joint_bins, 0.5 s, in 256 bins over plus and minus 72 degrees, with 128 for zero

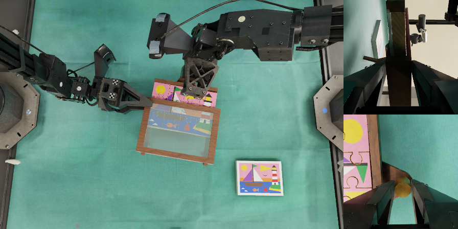R joints -12 12 13 4 48 -4, 80 -24 95, 1 28 -96, 98 -17 -4, 16. L joints 14 26 62 23 -88 -92, 6 67 83, -17 -98 -1, 0 -2 100, 24. Camera -133 8 664, 19 1 -98, 1 -100 0

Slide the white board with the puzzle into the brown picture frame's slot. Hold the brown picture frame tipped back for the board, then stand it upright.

128 129 126 126 129 130 0 128 128 128 128 128 128 0
